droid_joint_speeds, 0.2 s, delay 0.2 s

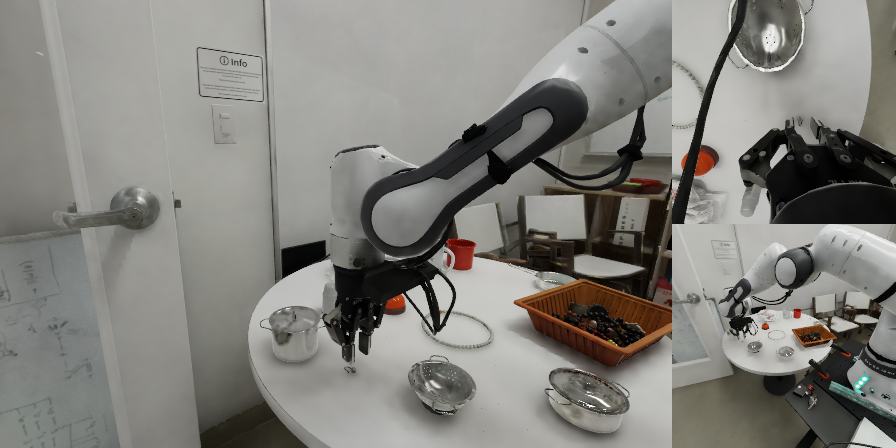R joints 17 69 -1 -61 1 129 26, 725 219 47, -2 -1 -100, 16 99 -1, 30. Camera 430 639 403, 61 -75 -25, -78 -63 1

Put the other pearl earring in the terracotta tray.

[0.00, 0.09, 0.00, 0.09, -0.01, -0.01, -0.03, 0.64]
